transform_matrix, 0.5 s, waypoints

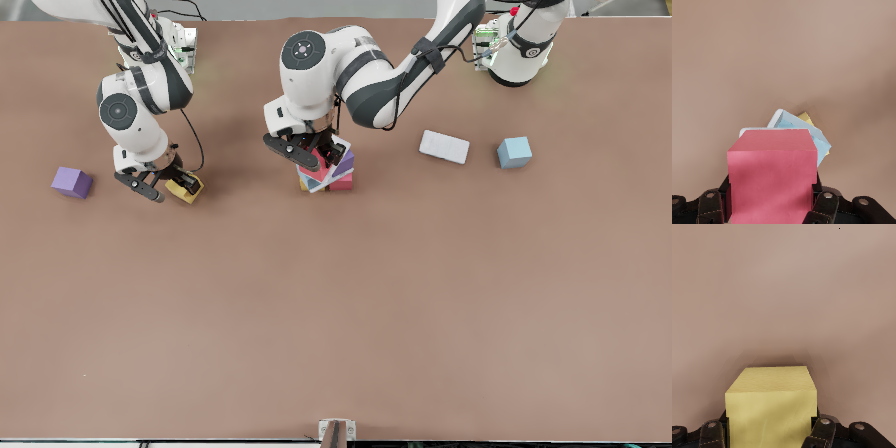R 391 -398 36, -1 0 -100, -50 -87 1, 55. L 386 -36 177, -1 0 -100, -50 -87 0, 55. Camera 856 27 1053, -33 -2 -94, 0 100 -2
right matrix: 0.867 -0.499 -0.014 0.391 -0.499 -0.867 -0.003 -0.398 -0.011 0.009 -1.000 0.036; gripper: 0.055
left matrix: 0.868 -0.496 -0.011 0.386 -0.496 -0.868 0.001 -0.036 -0.010 0.004 -1.000 0.177; gripper: 0.055

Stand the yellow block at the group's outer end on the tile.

right matrix: 0.872 -0.489 -0.006 0.391 -0.489 -0.872 0.002 -0.390 -0.006 0.001 -1.000 0.061; gripper: 0.014
left matrix: 0.872 -0.490 -0.008 0.388 -0.490 -0.872 -0.001 -0.036 -0.007 0.005 -1.000 0.175; gripper: 0.086
